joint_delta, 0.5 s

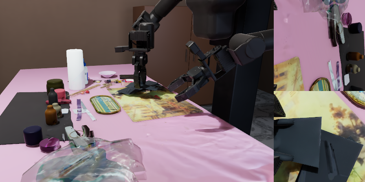R joints -34 -44 73 -123 -132 -22 -89, 275 -114 68, -3 -2 -100, -62 -79 4, 62. L joints 58 17 3 -143 12 26 2, 268 220 112, 80 -14 -59, -17 -99 1, 108. Camera 619 1014 407, -26 -92 -30, -96 27 0

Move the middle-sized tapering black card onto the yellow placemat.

R369612606608449630530483
